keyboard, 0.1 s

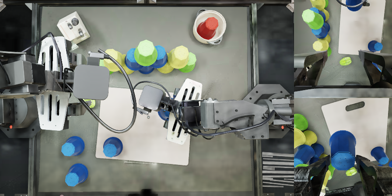R 75 607 -1, -20 98 7, -32 0 -95, 49. L -122 452 47, 35 94 2, -2 2 -100, 54. Camera 850, 1 100 5, 100 -1 0

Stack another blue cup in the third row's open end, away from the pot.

R> d2 r1 w5 x13 L> a3 f2 s5 e1
